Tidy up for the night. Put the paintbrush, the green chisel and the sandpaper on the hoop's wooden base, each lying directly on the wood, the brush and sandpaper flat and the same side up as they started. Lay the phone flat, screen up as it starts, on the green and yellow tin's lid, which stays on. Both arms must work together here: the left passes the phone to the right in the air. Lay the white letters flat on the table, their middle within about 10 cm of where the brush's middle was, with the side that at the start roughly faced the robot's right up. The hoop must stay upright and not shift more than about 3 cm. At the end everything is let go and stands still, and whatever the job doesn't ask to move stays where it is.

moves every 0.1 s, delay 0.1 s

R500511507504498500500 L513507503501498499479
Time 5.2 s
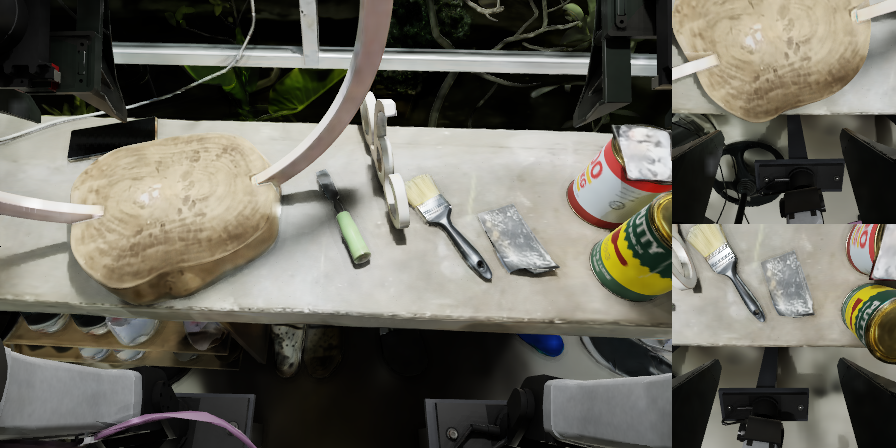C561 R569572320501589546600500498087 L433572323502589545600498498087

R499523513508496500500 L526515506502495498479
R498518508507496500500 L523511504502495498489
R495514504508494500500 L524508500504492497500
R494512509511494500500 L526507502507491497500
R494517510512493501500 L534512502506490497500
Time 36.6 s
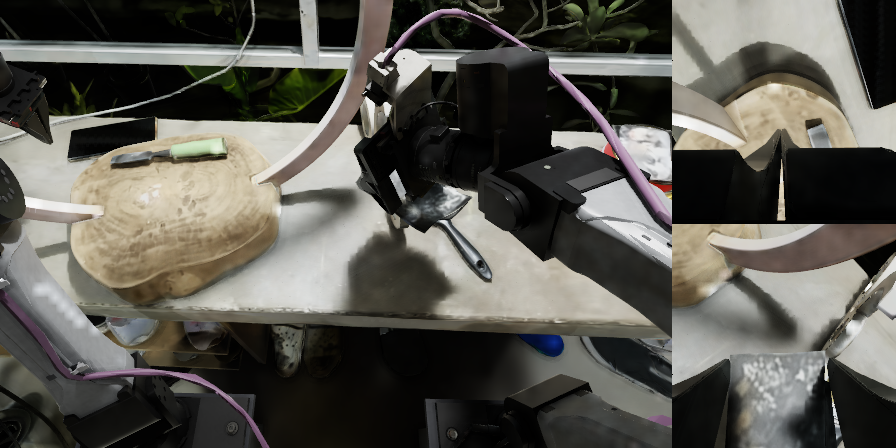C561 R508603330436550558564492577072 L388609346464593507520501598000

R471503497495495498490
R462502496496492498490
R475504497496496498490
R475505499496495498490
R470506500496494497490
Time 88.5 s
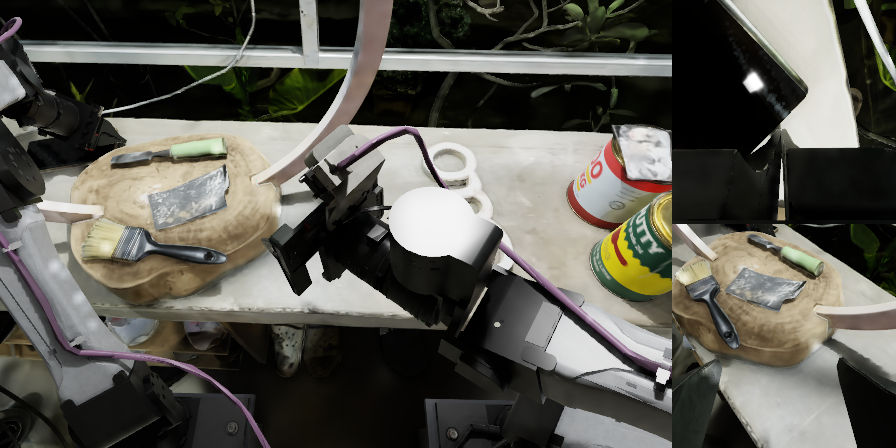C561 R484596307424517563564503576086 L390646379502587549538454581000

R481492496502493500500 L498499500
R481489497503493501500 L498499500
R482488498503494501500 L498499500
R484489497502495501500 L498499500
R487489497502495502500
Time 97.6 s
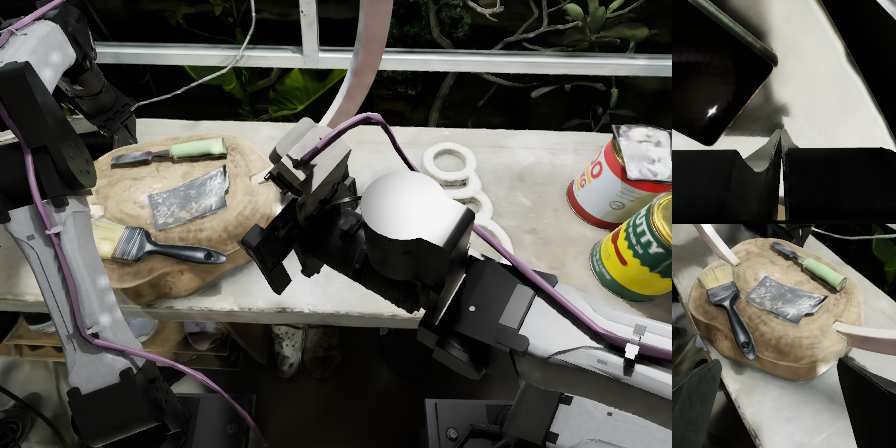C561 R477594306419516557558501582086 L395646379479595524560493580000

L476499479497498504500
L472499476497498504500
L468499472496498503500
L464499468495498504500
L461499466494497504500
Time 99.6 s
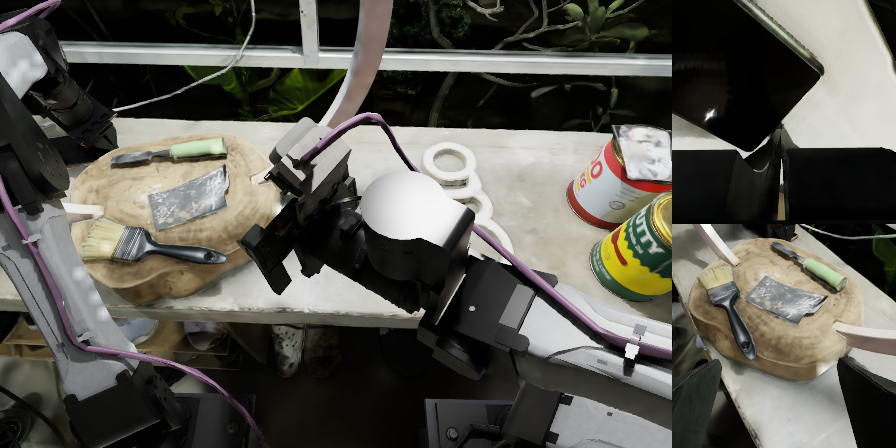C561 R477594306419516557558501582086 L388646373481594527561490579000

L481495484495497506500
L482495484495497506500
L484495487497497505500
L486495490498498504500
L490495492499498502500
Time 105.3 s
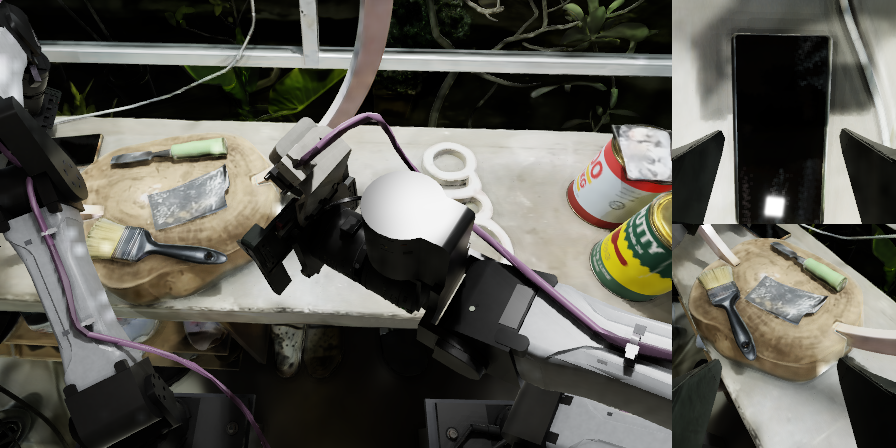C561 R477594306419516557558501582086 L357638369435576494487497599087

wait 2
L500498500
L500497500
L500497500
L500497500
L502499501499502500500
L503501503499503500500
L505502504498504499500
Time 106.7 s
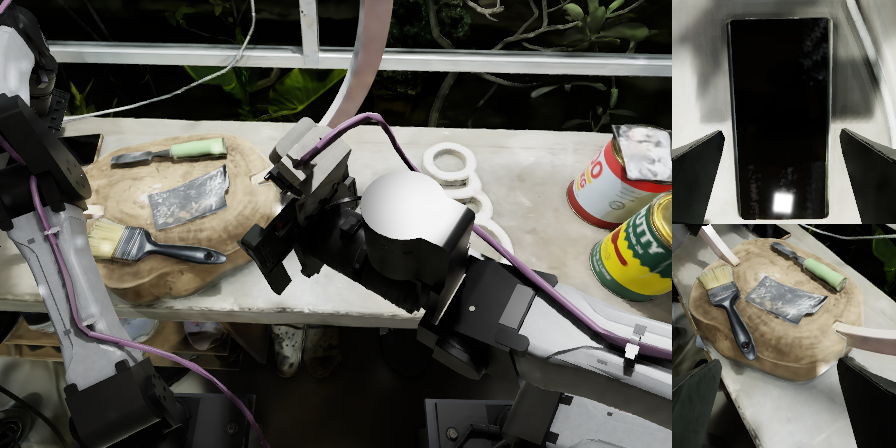C561 R477594306419516557558501582086 L359640370436577494490499600087

L499501501
hold
hold
hold
hold
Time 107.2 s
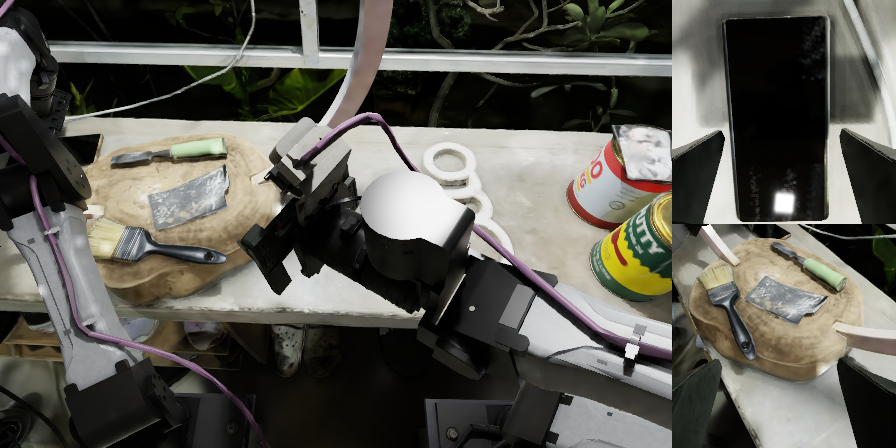C561 R477594306419516557558501582086 L359640370436577495492499600087

hold
L499503499499500500500
L499506499
L499508499499500499500
L500510497
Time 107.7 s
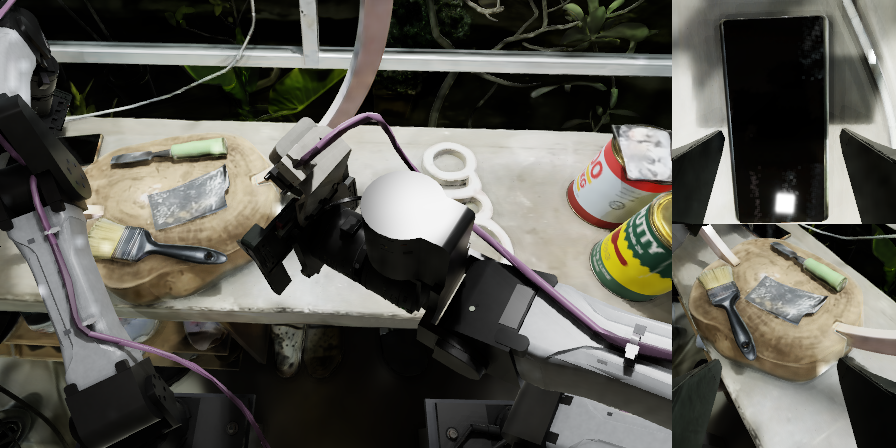C561 R477594306419516557558501582086 L359641370436577495492500600087

L500512497497499499500
L501511496497499499500
L499510498
L499513498
L499513498
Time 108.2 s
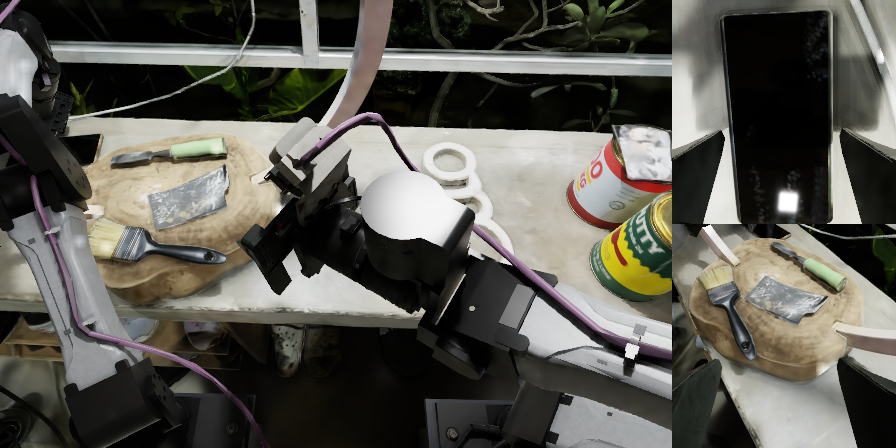C561 R477594306419516557558501582086 L359642370437577495492500600087

L500510496497499499500
L499506498
L499505499
L498508500
L499509499
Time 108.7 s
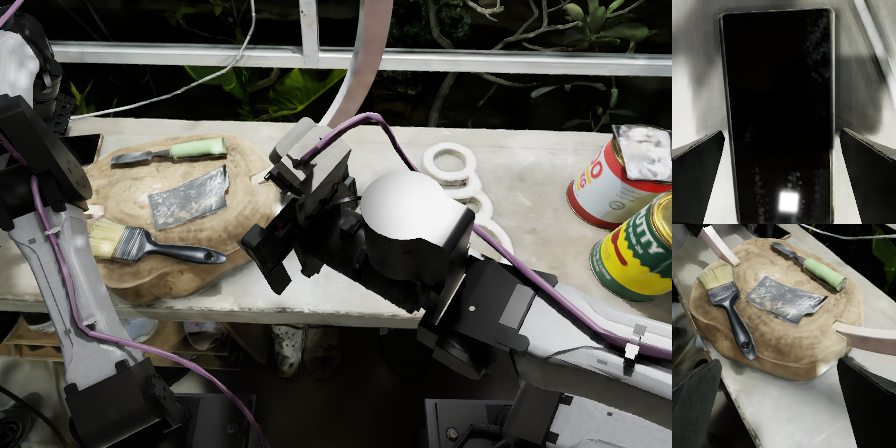C561 R477594306419516557558501582086 L360643370437577494492501600087

L499507499
L499502499
L499502499
L500502498
L500502499
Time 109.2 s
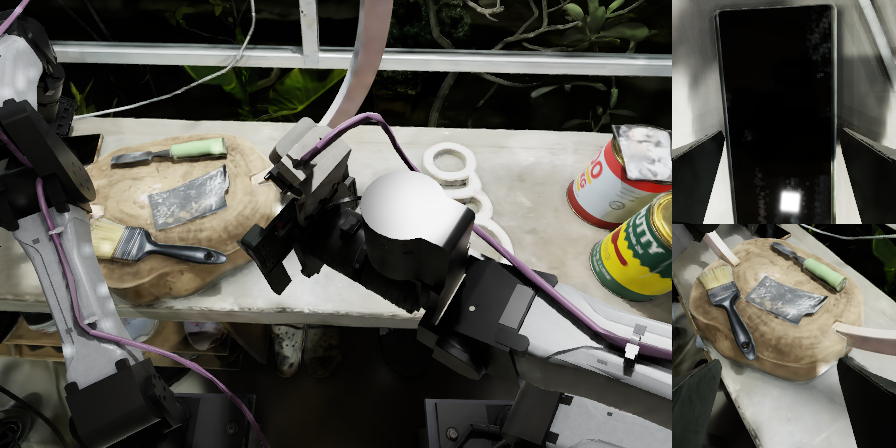C561 R477594306419516557558501582086 L360644370437578493492502600087

L500502498
L500502498
L500502498
L500502498
L500502498
L500502499
L501502499
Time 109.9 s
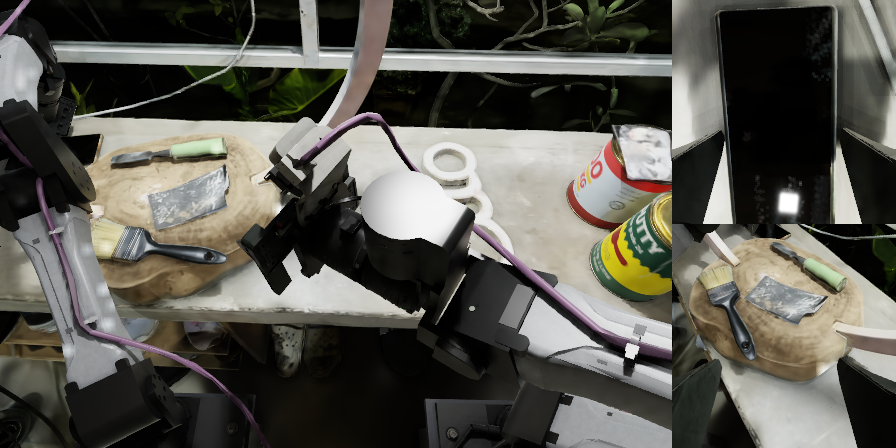C561 R477594306419516557558501582086 L359644370437577493491502600087

L501501499
R506499496502500503500 L501501499499501499460
R511498492504500505500 L501502499499501499460
R507502495504500505500 L501501499499501499460
R498508501 L501502499499501499460
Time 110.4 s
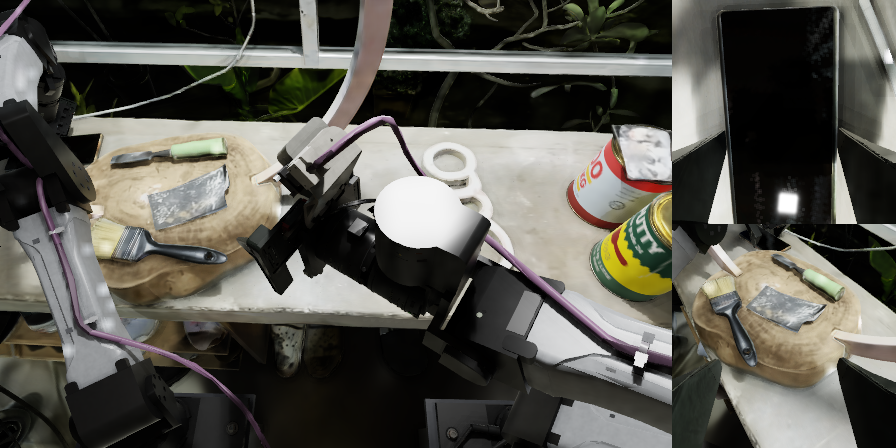C561 R478590305419507558558501582086 L359644370437577493491502600081

R496514503 L500492501501501500460
R499517501498500497500 L500483502503501501490
R501509499 L499476503504501502490
R502508499 L499469504505501502490
R502509499 L500456505507502503490
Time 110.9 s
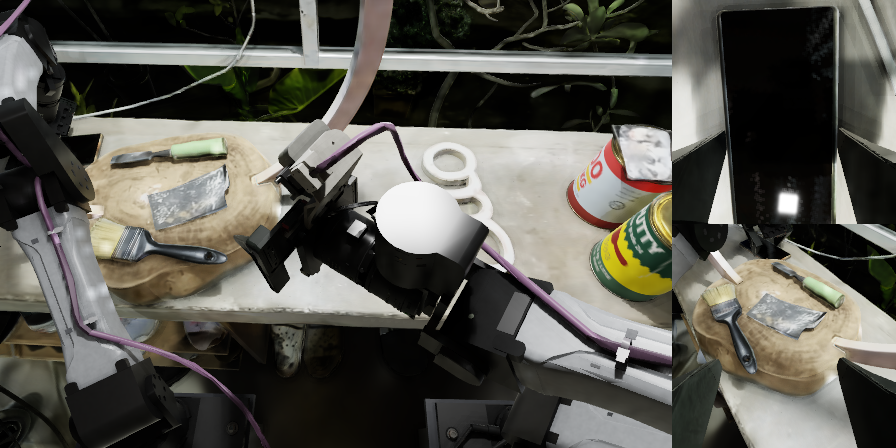C561 R477591306419507558558501582086 L359644370437577493491502600081

R502509498 L501442507509503504490
R502509498 L506429505509505504490
R502508499 L510418506510506504490
R501504499 L508423507510504505490
R500502500 L511423509512505506490
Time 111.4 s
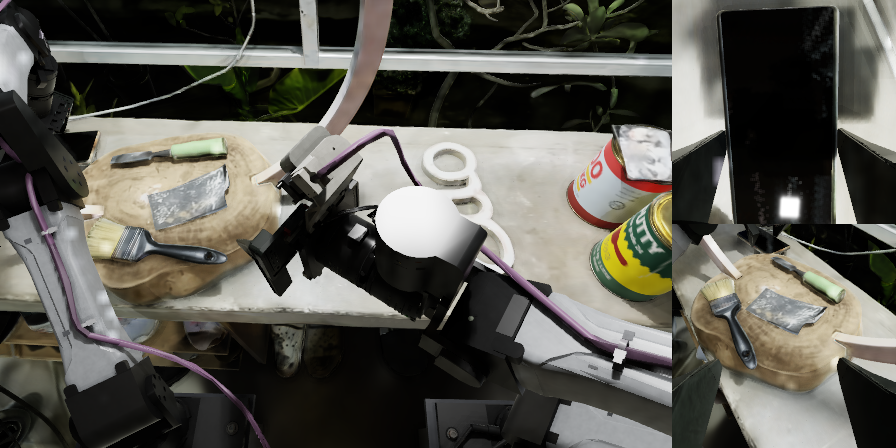C561 R478593306419508558558501582086 L362636368438578494496504600081

L517426508511506505490
L525423503509507504490
L519431504510505504490
L521434502509505504490
L514446501509503504490
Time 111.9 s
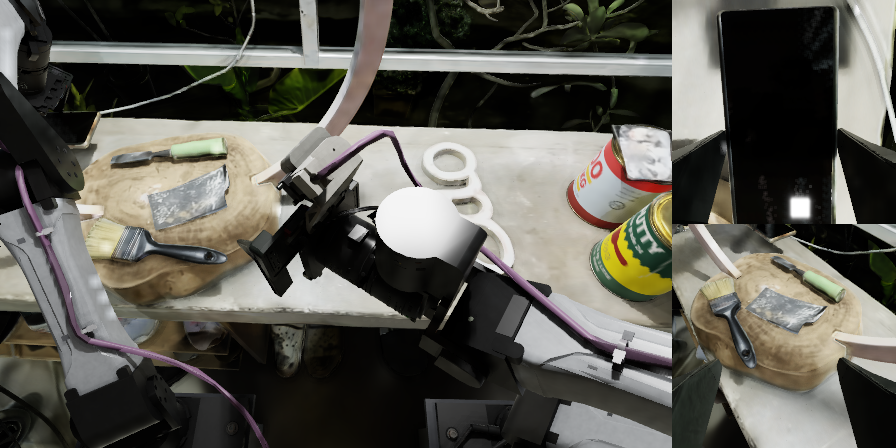C561 R477593306419508558558501582086 L370624368437578500502502600081

L520447496507504503490
L527444494507505503490
L534437493508506503490
L526440497509505504490
L526443495509505504490
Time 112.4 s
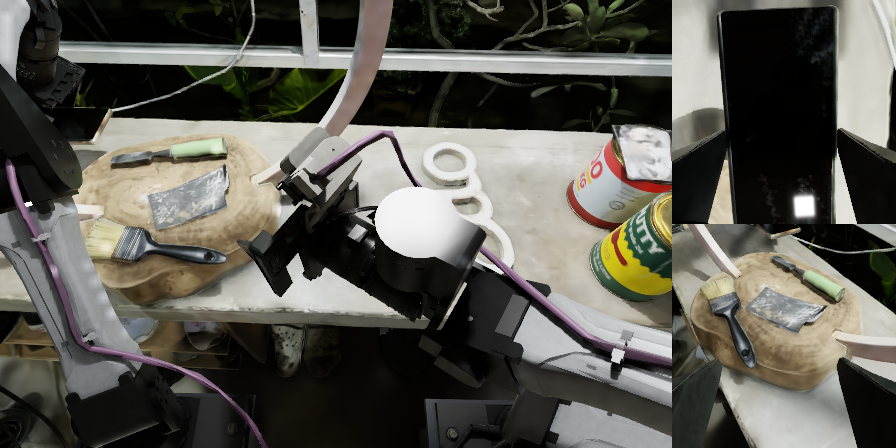C561 R477593306419508558558501582086 L380617365439579501509506599081

L529449490508505503490
L534450486507505502490
L525452492508504503490
L526452492509504503490
L529455487509504503490
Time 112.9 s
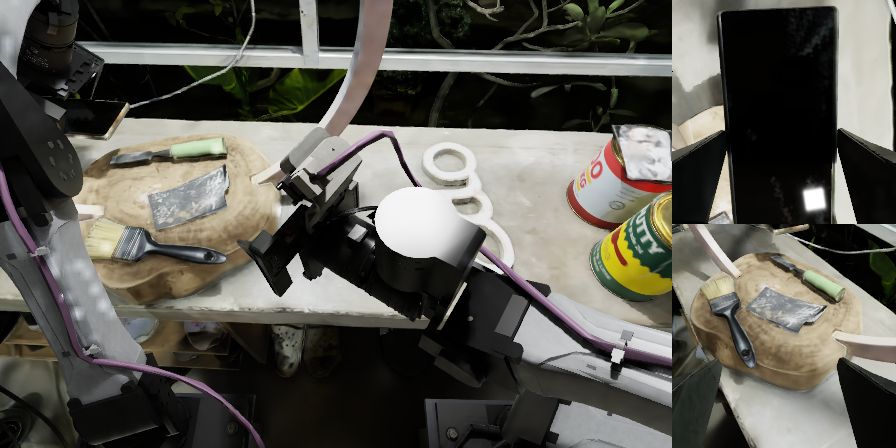C561 R477593306419508558558501582086 L391611361439579504517508598081

L535456483508504502490
L526457489509503503490
L526458489510503503490
L528462484510503502490
L533462480509504502490
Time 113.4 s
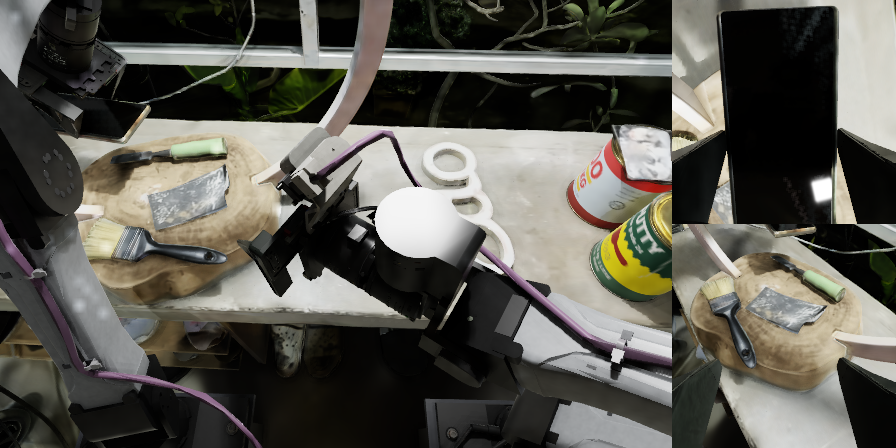C561 R477593306419508558558501582086 L404606354441580507525511596081

L524462487510503502490
L524463487510503502490
L527467483509503502490
L532468478508504501490
L524468485510503502490
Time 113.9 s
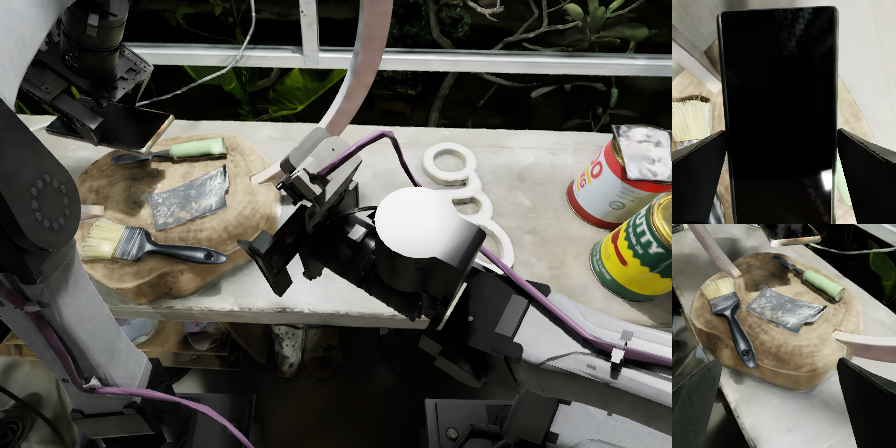C561 R477593306419508558558501582086 L418603348442581511533512594081

L522468485511503501490
L525471480510504501490
L531471477509505501490
L523472484510503501490
L521473484510503500490
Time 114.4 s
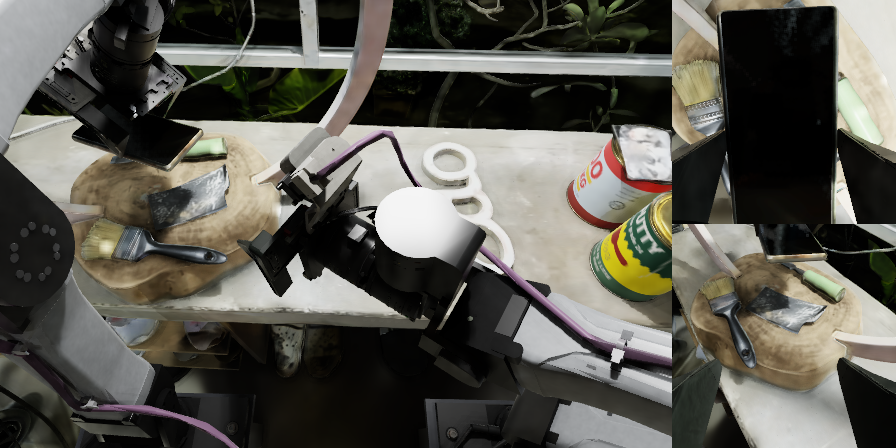C561 R477593306419508558558501582086 L430600341444581517542511590081

L524476480509504500490
L530476475509505499490
L522476483510503499490
L519477484511503498490
L519480482509503498490
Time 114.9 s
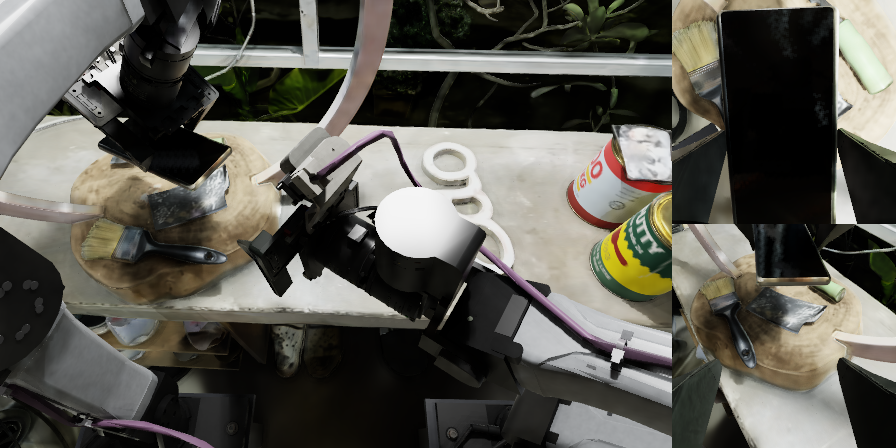C561 R477593306419508558558501582086 L440598333446581522549510586081

L521481481509504498490
L519480484509503498490
L512481488509501498490
L509482490509500497490
L508483491508500497490
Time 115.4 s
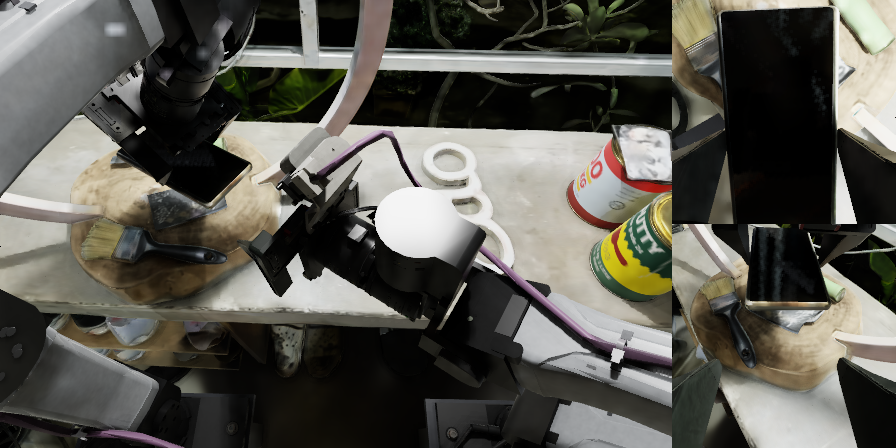C561 R477593306419508558558501582086 L448597328448581526555509583081

L507483491508501497490
L507483492508501497490
L507483492508501497490
L507483493508500497490
L506484492508500497490
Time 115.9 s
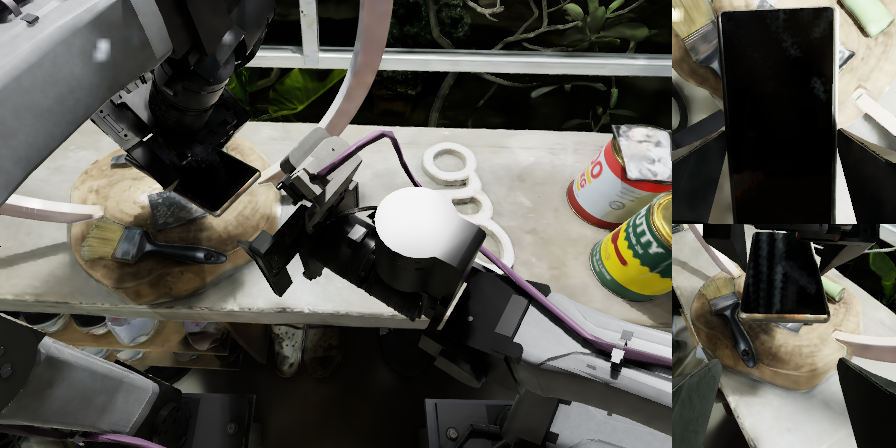C561 R477593306419508558558501582086 L451597325449581528558508581081

L505484494508500497490
L502484495508499497490
L500484497507499497490
L499484497507499497490
L499484498507499497490
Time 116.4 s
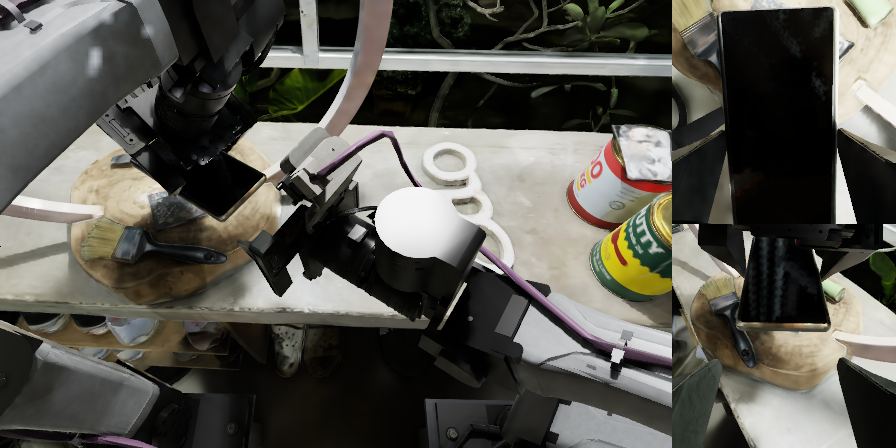C561 R477593306419508558558501582086 L453597324450581529558508581081

L499484498507499497490
L500486498506499498490
L500491500504499499490
L501495502
L501497503
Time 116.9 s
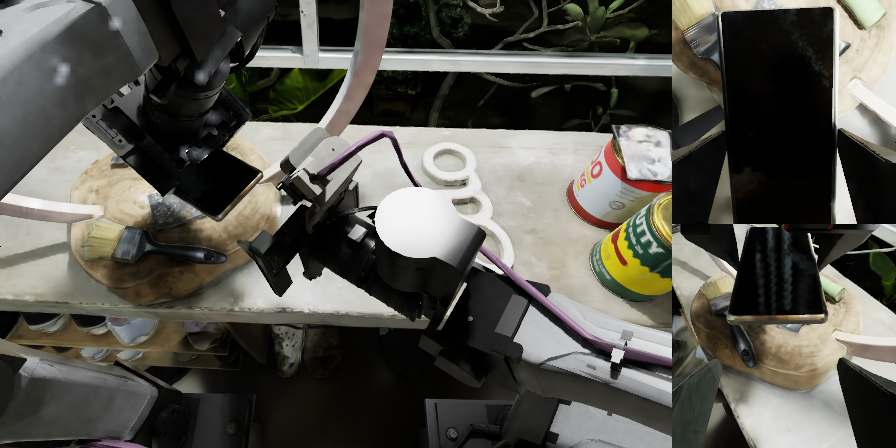C561 R477593306419508558558501582086 L452594323451581532558503582081

L501497503
L500497502
L500497502
L500497502
L500497502
hold
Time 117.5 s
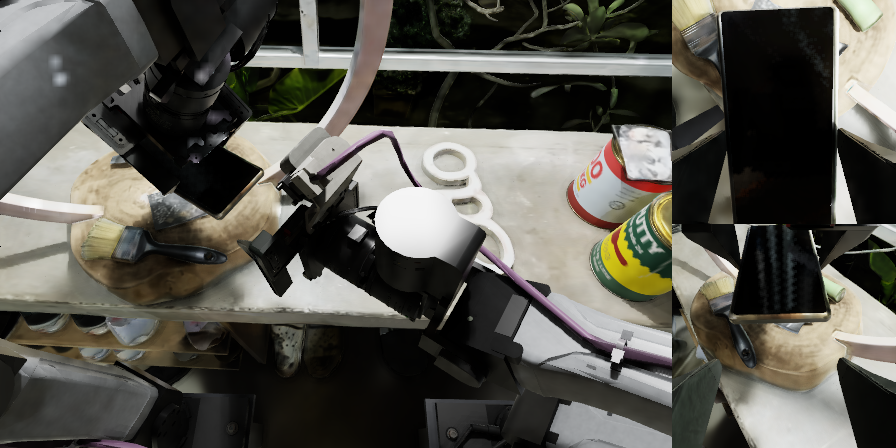C561 R477593306419508558558501582086 L453593323451581533557501582081

hold
hold
hold
R498499502
R496498503
R494496505
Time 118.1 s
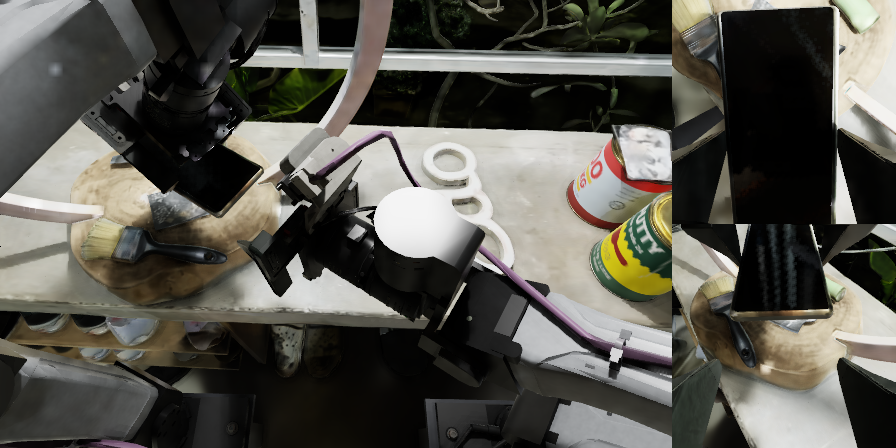C561 R477594306419510558558501582086 L453592323451581533557501582081

R493492505
R492488506
R491483507502499503500
R489480508502499504500
R490478508503499504500
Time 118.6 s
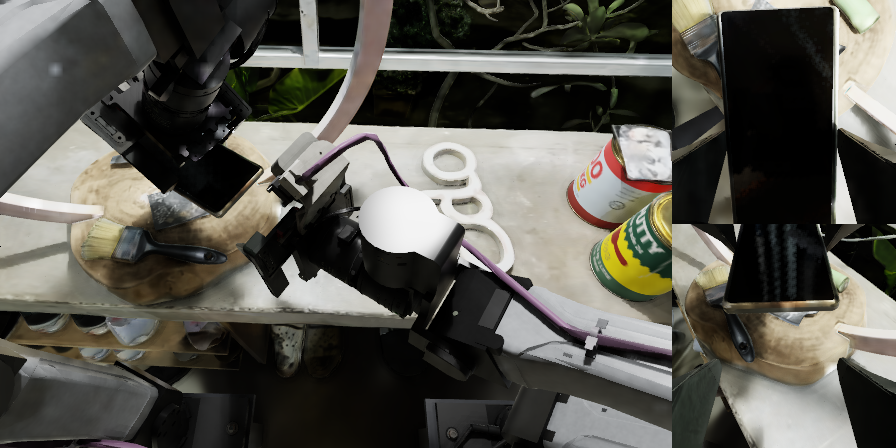C561 R476597307419513557558501582086 L453592323451581533557501582081

R490480508503499504500
R490482508503499504500
R489483509502499503500
R489483509502500503500
R489482510502500503500
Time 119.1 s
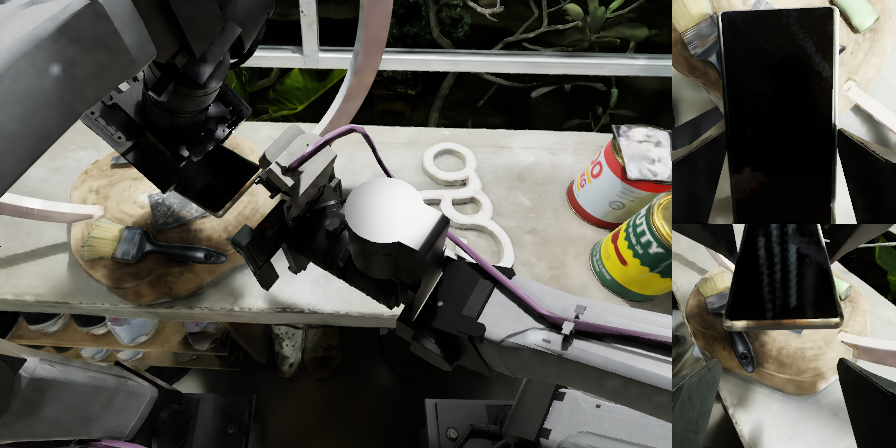C561 R473596308419512557557501582086 L453592323451581533557501582081

R491483508502500503500
R491483508502500504500
R491482508503500504500
R489483509503500503500
R489483509502500503500
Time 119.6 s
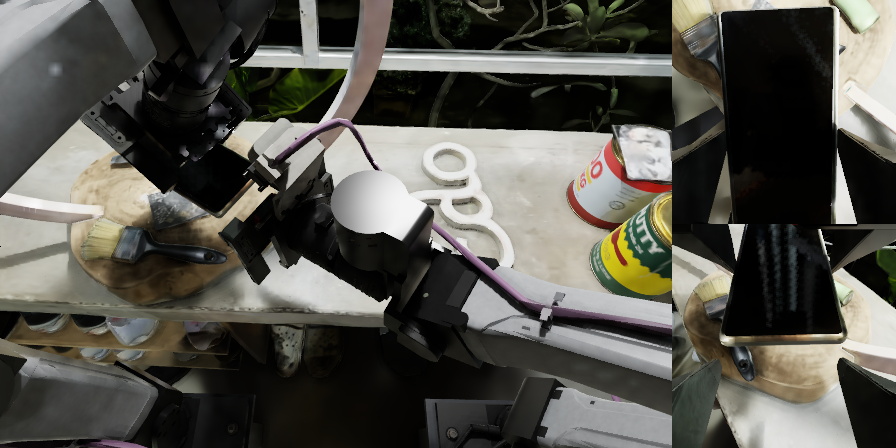C561 R470597310418512557557501582086 L453592323451581533557501582081

R488483510502500503500
R491482508502500504500
R491483508503500504500
R490483508503500504500
R489484509502500503500
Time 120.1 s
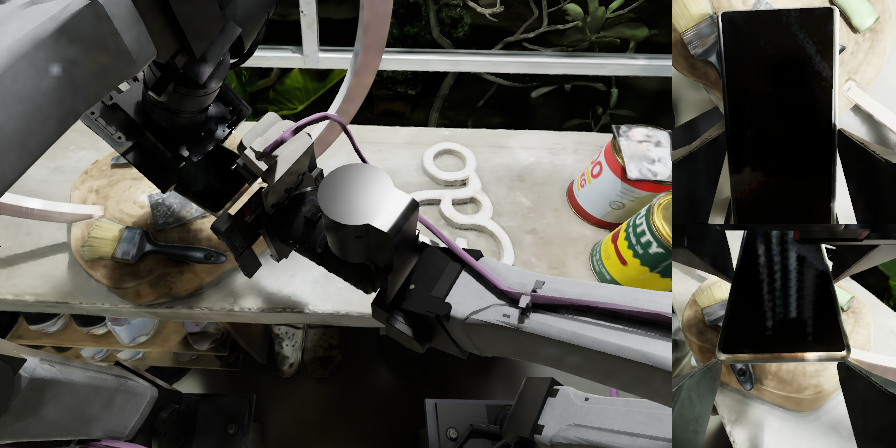C561 R468597312418511557557501582086 L453592323451581533557501582081

R488484509502500503500
R488483509502500503500
R490482508502500503500 L501502499
R492482506503500504500 L502502499
R494483505502500503500 L501502499
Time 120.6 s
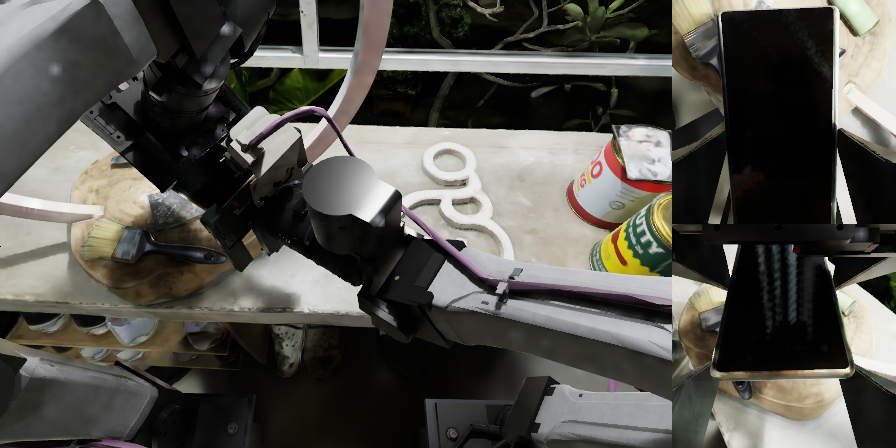C561 R465597314419512557557501582086 L452592323450580533557501582081

R495485504502500503500
R495485504502500503500
R495485504502500503500
R496488503
R498493502
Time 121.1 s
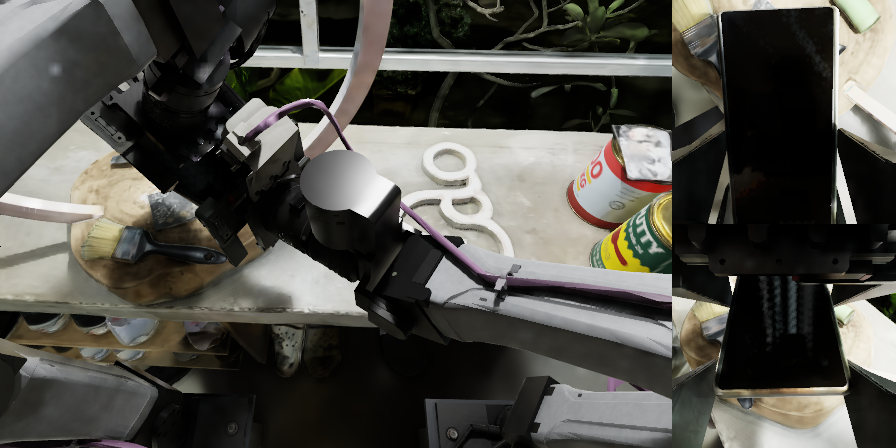C561 R464593315418509557557501582086 L453592323451581533557501582081

R499498501
hold
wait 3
R500495500
R500493501
R501493500
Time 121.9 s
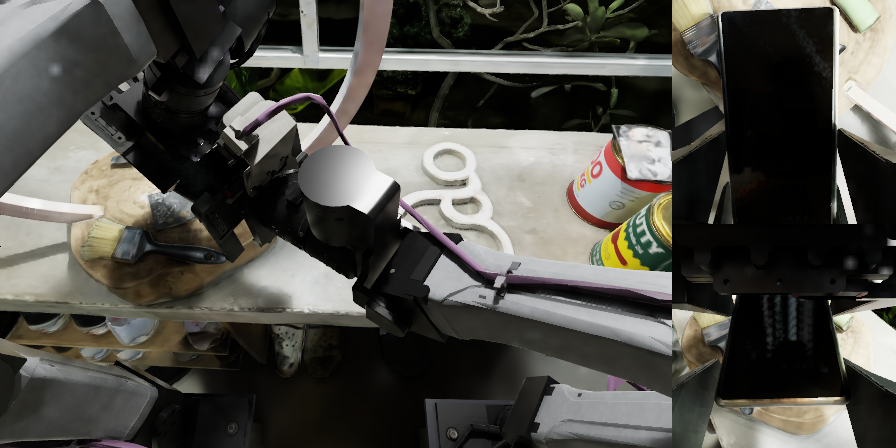C561 R463592315418507557557501582086 L453592323451581533557501582081

R502497500
R502499499
R502499499
R502499499
R502499499
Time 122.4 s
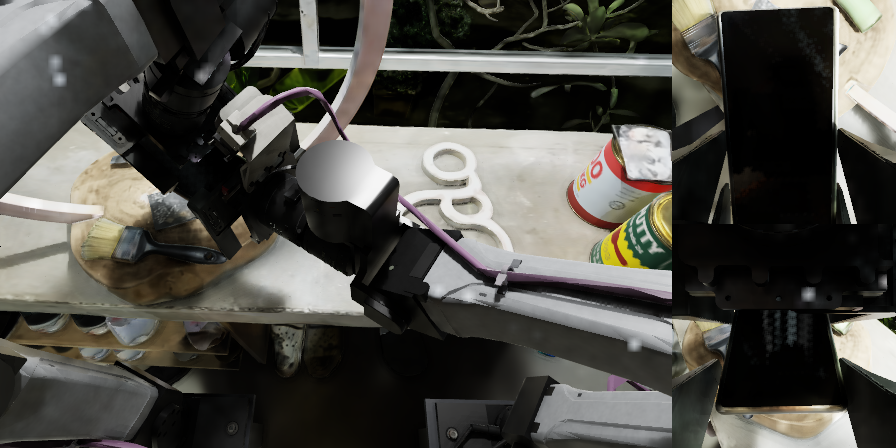C561 R463591315418508557557501582086 L453593323451581533557502582081

R502498499
R502497499
R502496499
R501497500
hold
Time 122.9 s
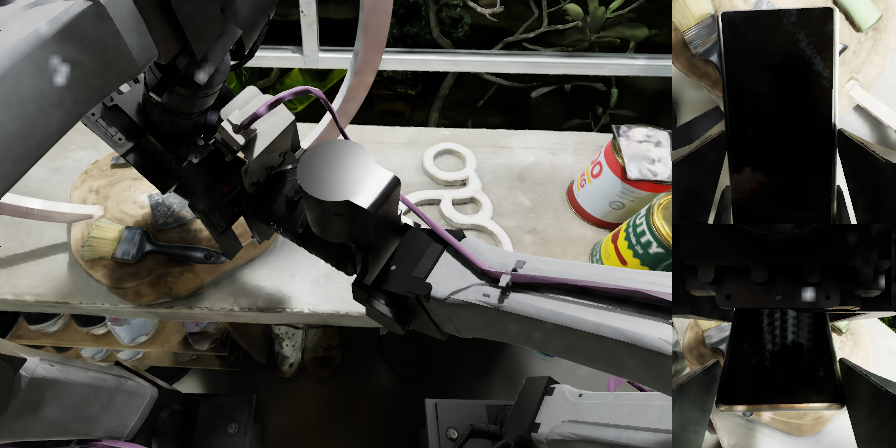C561 R464591315418508557557501582086 L453593323451581533557502582081

hold
hold
R500501500500500499460
R500501500500500499460
R500500499500499500460
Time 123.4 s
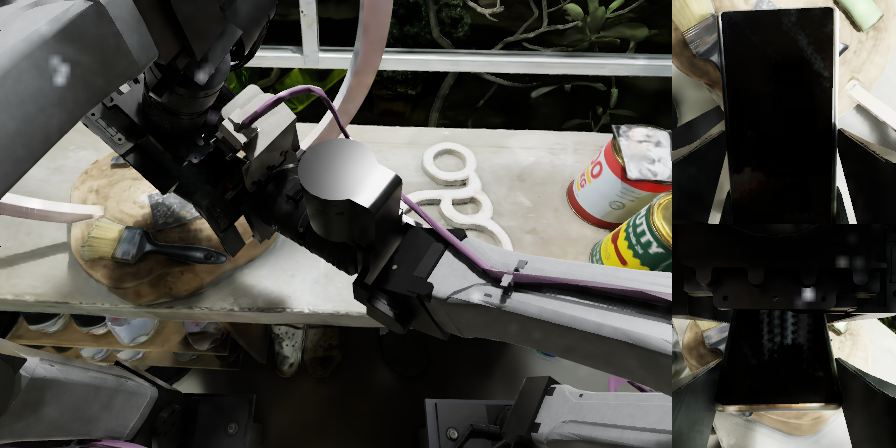C561 R464591315418508557557501582080 L452593323451581532558502582081

R500500499500499500460
R500500499500499500460
L500499500501500500514
L500499500501500500507
L500499500500500500506
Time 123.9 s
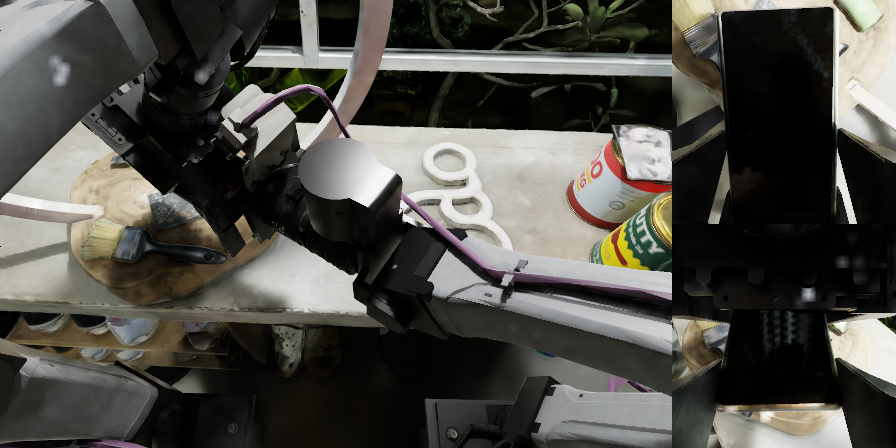C561 R464592315418510556557501582080 L452593323450581532557502582087

R499496500
R500496501
R500496502
R500497501 L500493498503500498500
R500498501 L499487496505500497500
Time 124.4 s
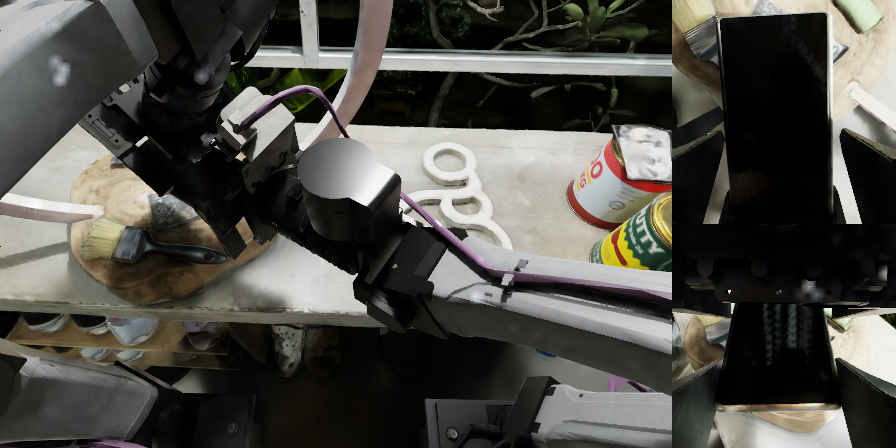C561 R464592315418509556556501583080 L452593323450580533557502582087

L496478501502500498500
L494472508498500500500
R512503494500502499490 L497479511
R524507487499503499490 L499493510
R535513482498508498490 L500502504497501500500
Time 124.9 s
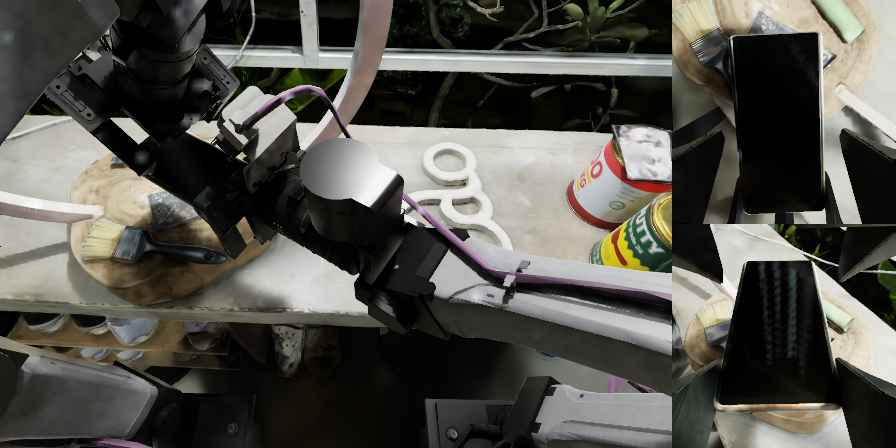C561 R466591313418508556556501583081 L451584324451580536558499581087

R540519483498512497490 L500501503
R539524487497516496490 L500501503
R540524487497518496490 L500501502
R543520487497520497490 L501502503
R541514490498519498490 L502502501
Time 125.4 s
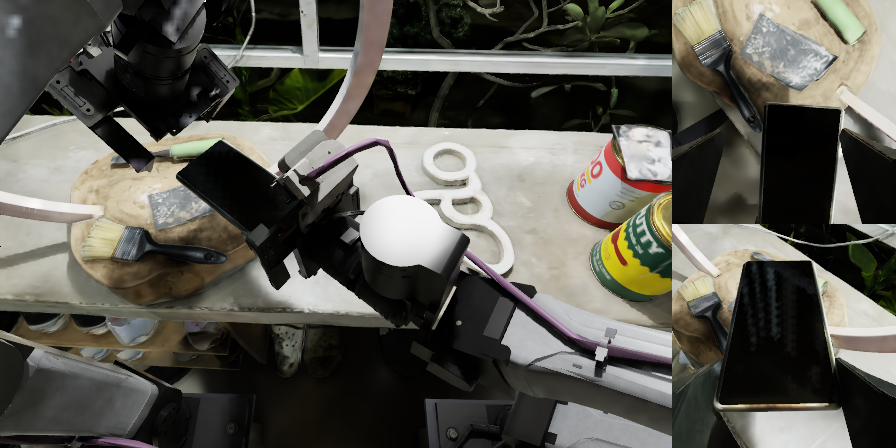C561 R481596307428511569569499573081 L451584325451580535558500581087

R543510494499521499490
R545511495500523499490
R540513496499521499490
R543513500499522499490
R547514502499524499490
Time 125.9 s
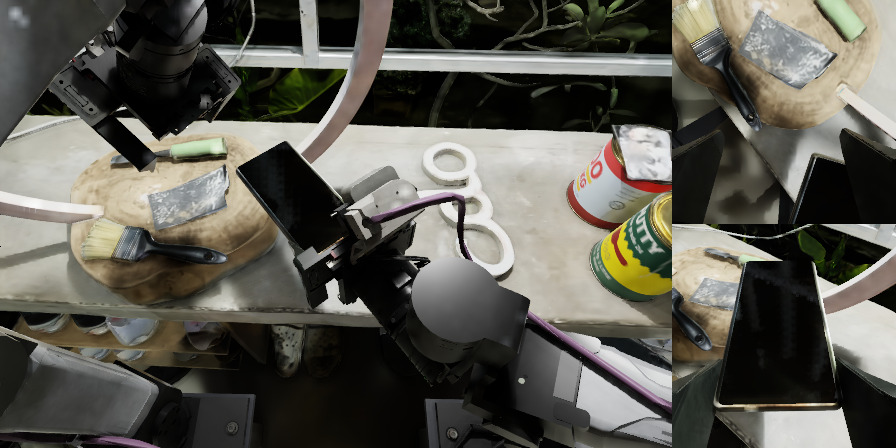C561 R495595304443508582582500557081 L451584325452581534558500581087

R540514502499520498490
R541512505500521498490
R544513506500523497490
R536514504499518497490
R538513505499520497490
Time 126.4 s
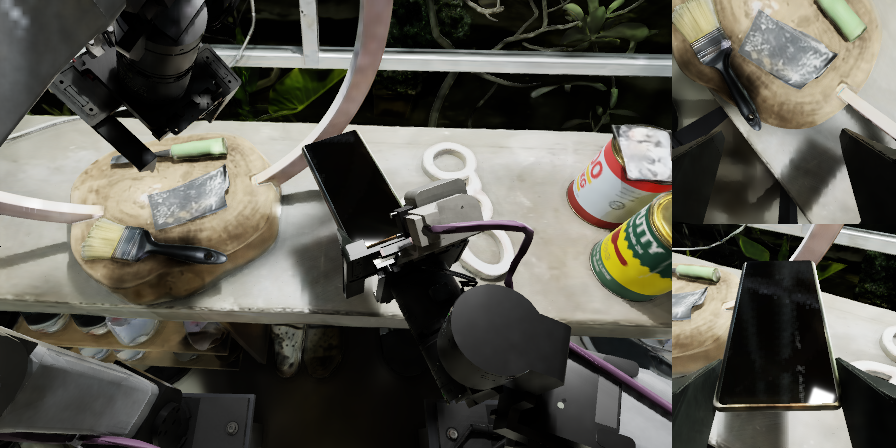C561 R511595306468505595595501532081 L451584325452581534558501581087

R542513507499521497490
R535514506499518496490
R538513507499520496490
R543512507499522496490
R536513506498518496490
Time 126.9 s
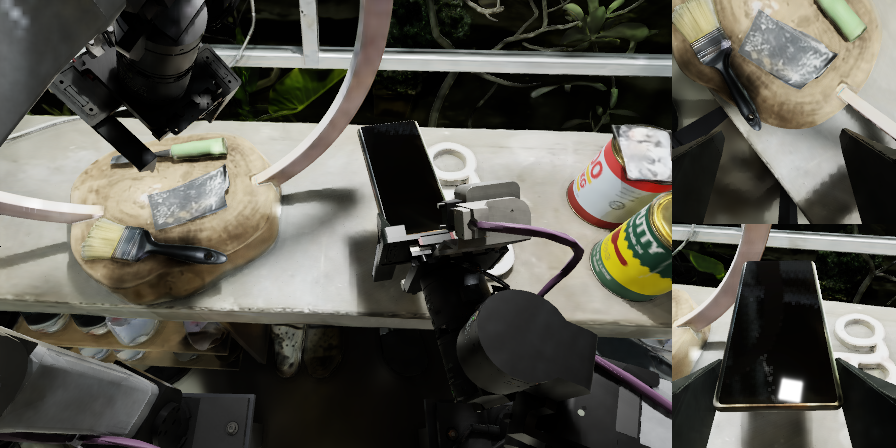C561 R522594308486502599599503513081 L451584325452581534558501581087

R538513505498520495490
R542511505498522496490
R549511505498525496490
R552510504498527497490
R551510503498527497490
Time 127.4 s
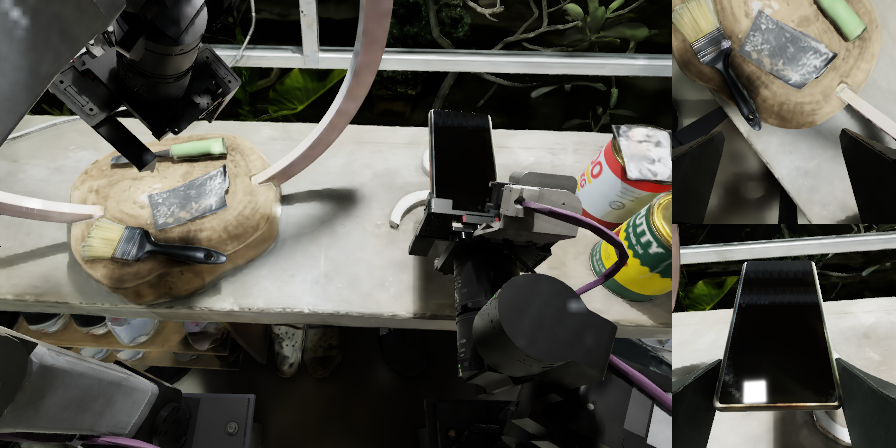C561 R538593312514501599599505486081 L451584325452581534558501581087

R549510501498526497490
R548509499498526497490
R547509498498526497490
R547509497497525497490
R546510495496525496490
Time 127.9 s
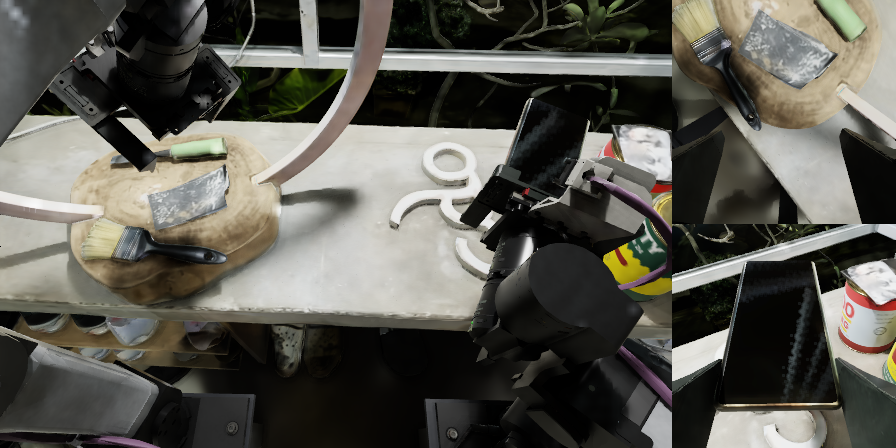C561 R560592313551499586585509449081 L451584325452581534558501581087

R544509494497524497490
R543509493497524498490
R543511492496524498490
R542510491497524499490
R541510490498523500490
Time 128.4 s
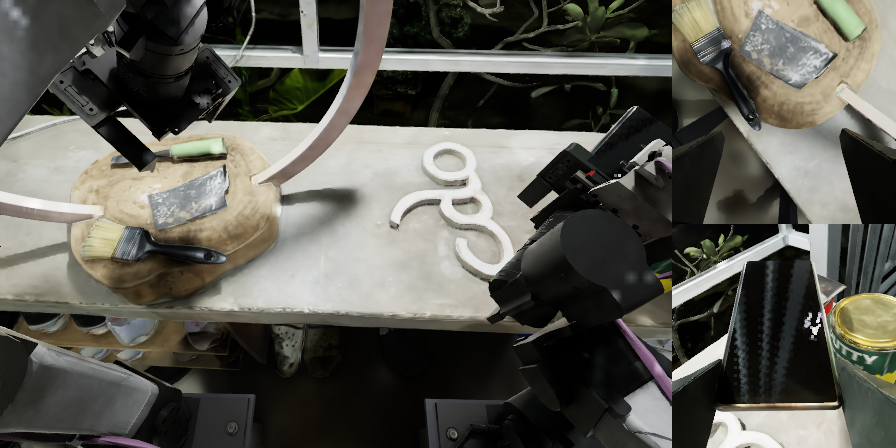C561 R579591311578498563562514423081 L451584325452581534558501581087

R540510490499523501490
R539511490500522501490
R539512490501522502490
R534521492498520502490
R527526496496516502490
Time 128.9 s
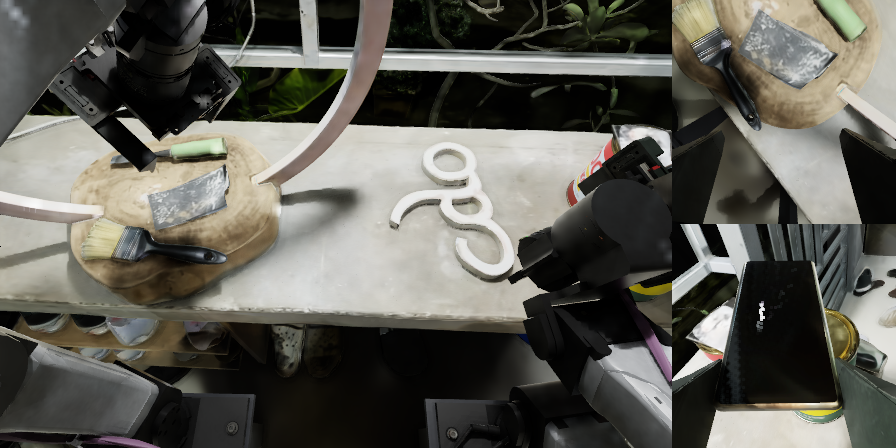C561 R596594307594498534533517407081 L451584325452581534558501581087

R520526498495512502490
R512520498496508502490
R506517500495504501490
R502517503493502501490
R501518503491501501490
